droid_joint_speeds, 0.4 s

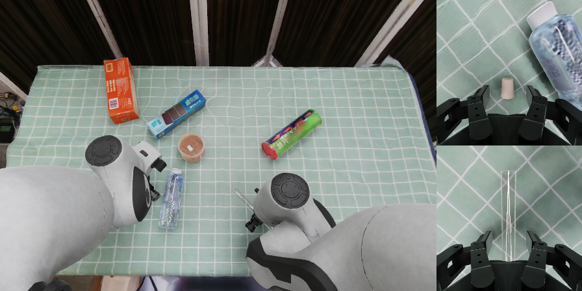R joints -1 11 16 -161 -20 171 122, 339 -127 24, 0 0 -100, -74 68 0, 48. L joints -32 15 22 -154 -29 166 8, 398 217 24, 0 -1 -100, -59 -81 1, 52. Camera 226 5 835, 37 0 -93, 5 -100 2

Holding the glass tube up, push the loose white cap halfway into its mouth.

[0.00, 0.00, 0.00, 0.00, 0.00, 0.00, 0.00, 0.44, 0.02, 0.00, -0.02, 0.01, -0.01, 0.00, 0.02, 0.39]
